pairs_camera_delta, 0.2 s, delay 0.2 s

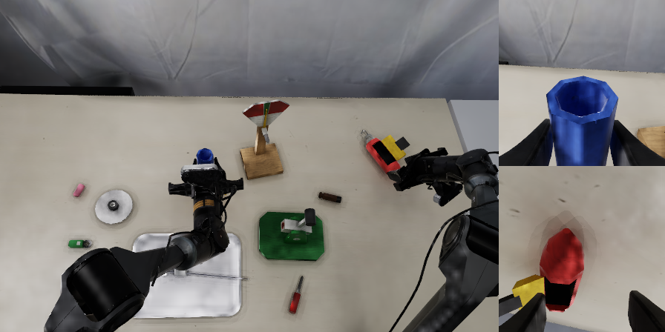R 390 8 981, -32 1 95, -80 53 -28, 58. L -102 -4 895, -10 -69 71, 100 -6 8, 39. Camera 926, 4 -48 -88

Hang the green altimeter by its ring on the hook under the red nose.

R: position x=+15 y=-2 z=+3 rotation rx=-1.2 ry=+1.7 rz=+7.6 grip=+1 | L: position x=+0 y=+0 z=+0 rotation rx=+0.1 ry=-0.1 rz=-0.1 grip=-39
